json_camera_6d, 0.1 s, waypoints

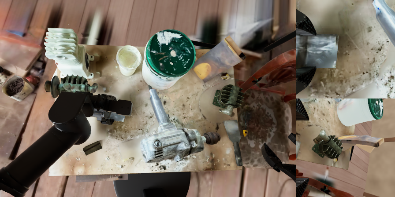R 445 138 667, -32 -66 68, 94 -27 19, 105. L -154 57 816, 14 21 97, -13 97 -19, 63. Camera 859, 12 -17 -98
{"right": {"position": [0.445, 0.138, 0.667], "rotation": [-0.062, -0.701, -0.710, 0.944, -0.272, 0.186], "gripper": 0.105}, "left": {"position": [-0.154, 0.057, 0.816], "rotation": [0.981, 0.102, -0.162, -0.133, 0.973, -0.188], "gripper": 0.063}}

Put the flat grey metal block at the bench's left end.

{"right": {"position": [0.445, 0.138, 0.667], "rotation": [-0.062, -0.701, -0.710, 0.944, -0.272, 0.186], "gripper": 0.105}, "left": {"position": [-0.153, 0.055, 0.814], "rotation": [0.980, 0.105, -0.169, -0.136, 0.973, -0.184], "gripper": 0.022}}
